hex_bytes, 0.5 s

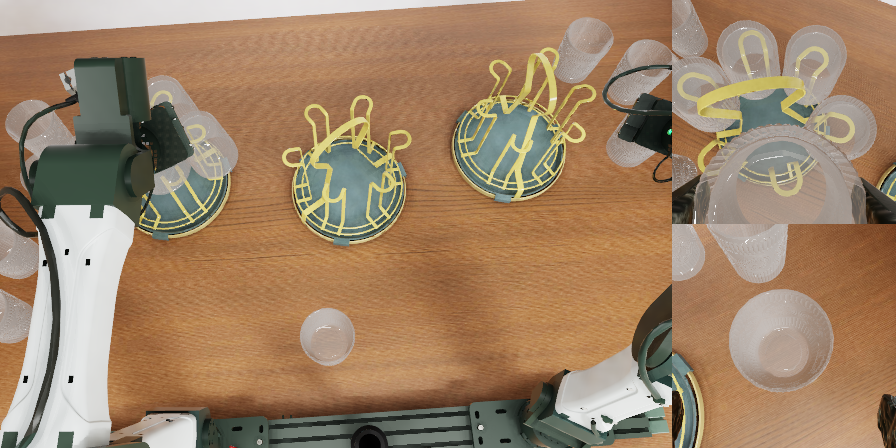R 476 747 413, 25 80 54, 90 1 -43, 93. L -258 626 338, -25 78 57, 90 -3 43, 69. Camera 903, -2 94 34, 100 2 0

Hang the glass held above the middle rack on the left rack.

8057F98057F87EC7EE0007ED803806800800800B42
